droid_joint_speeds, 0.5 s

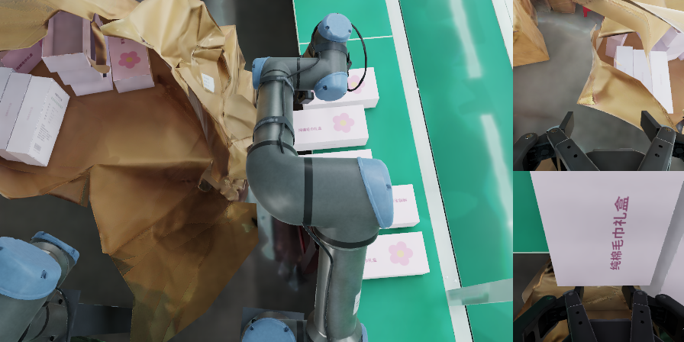R joints -86 -128 -82 -62 105 83, 698 -323 44, -4 26 -97, -98 -17 0, 53. L joints -24 -66 -102 -88 65 61, 372 540 426, 48 3 -87, 3 -100 -2, 87. Camera 55 -333 1228, 31 9 -95, 10 -99 -6

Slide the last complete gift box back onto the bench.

[-0.08, -0.04, 0.07, -0.06, 0.00, -0.09, 0.39, 0.00, 0.00, 0.00, 0.00, 0.00, 0.00, 0.00]
